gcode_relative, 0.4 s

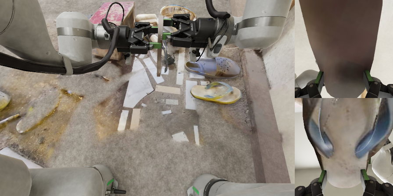R 502 -1 364, 1 100 0, -100 1 3, 67. L 496 0 334, 0 -100 1, 100 0 -4, 76. Camera 72 -2 700, 44 7 -90, 8 -100 -4

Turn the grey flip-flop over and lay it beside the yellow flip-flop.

T1 G91 G1 X-2.2 Y1.4 Z-0.1 A0.0 B0.0 C0.4 S27.3
T2 G91 G1 X0.1 Y0.0 Z-0.8 A0.5 B0.0 C0.0 S90.8
